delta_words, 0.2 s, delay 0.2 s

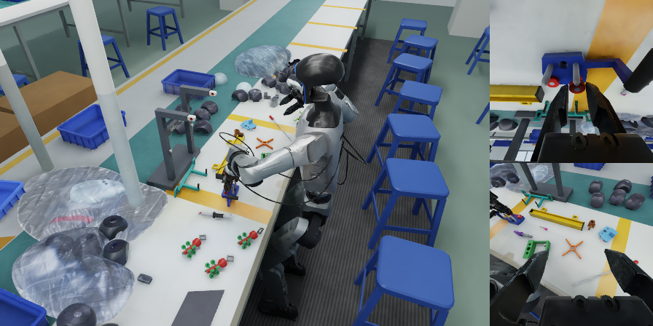R 162 717 1254, -80 60 -10, -8 6 100, 82. L -66 851 911, -25 96 8, -27 1 -96, 22. Camera 893, 0 63 78, 100 0 0

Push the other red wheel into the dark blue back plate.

R right 0 L left 2 down 7 near 2 tipaway 0 close 22
